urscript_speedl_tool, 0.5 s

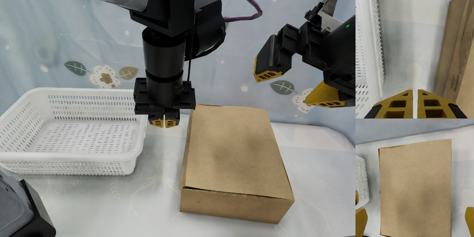R 187 180 289, -26 86 44, 94 34 -11, 92. L -17 280 304, -2 98 20, 100 1 1, 0. Camera 405, 2 66 75, 100 -3 0

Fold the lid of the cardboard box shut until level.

speedl(in_tool([0.000, 0.001, 0.001, 0.00, 0.00, 0.00]), a=5) # right
rq_move(2) # right
speedl(in_tool([-0.015, 0.019, 0.113, -0.05, -0.02, 0.26]), a=5) # left
rq_move(255) # left
